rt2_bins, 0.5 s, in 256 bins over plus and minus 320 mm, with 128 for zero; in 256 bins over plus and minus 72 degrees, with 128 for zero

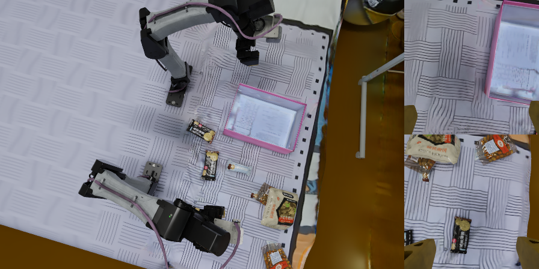R 299 -278 293, 53 -7 -85, 12 -98 16, 70. L 267 312 321, 51 8 -86, 15 -99 0, 94. Camera 215 -168 1097, -5 19 -98, 96 27 0

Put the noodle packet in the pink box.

0 162 147 90 79 133 184 67 114 160 128 128 127 160 0
